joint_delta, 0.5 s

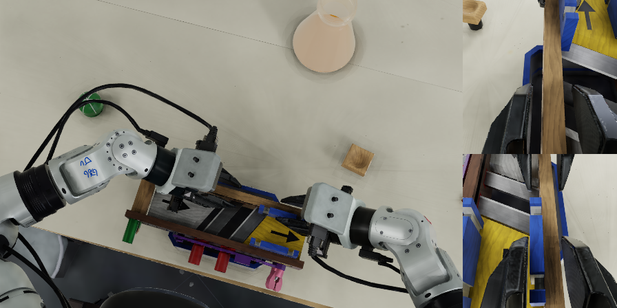R joints -54 -86 62 -11 60 0 52, 245 -89 120, 8 85 -52, 100 -9 1, 21. L joints -60 58 -56 -11 -51 21 -42, 254 -10 102, -8 -85 -52, -100 8 1, 25. Camera 102 -44 918, 25 6 -97, 22 -98 0

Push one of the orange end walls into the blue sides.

R490444481498543496560501 L461624544471441537420501
